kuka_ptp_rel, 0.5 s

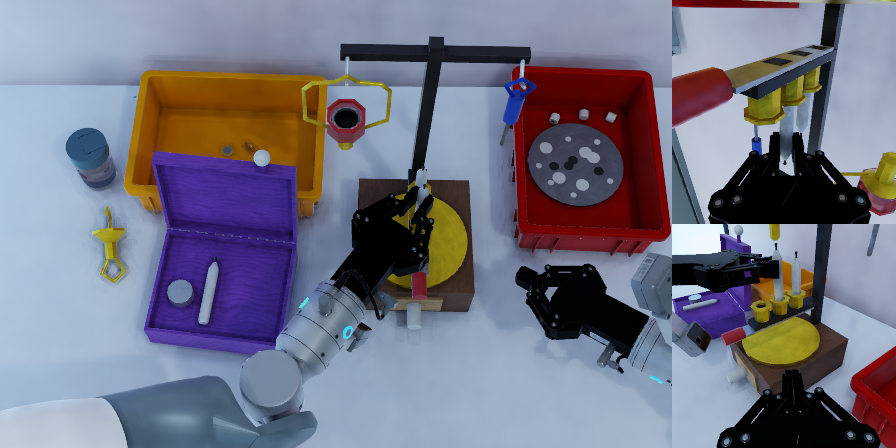R joints 19 48 -36 -91 44 -2 30, 502 -102 118, 55 81 -18, 83 -56 0, 0. L joints -75 40 111 -96 108 28 -27, 563 16 176, 83 -56 -1, 56 83 0, 11. Camera 97 94 1056, 44 1 -90, 3 -100 0

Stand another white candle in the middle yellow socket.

L: PTP_REL {A1 1.51, A2 -1.05, A3 0.42, A4 2.19, A5 0.61, A6 1.49, A7 0.41}
L: GRIP(0.0)
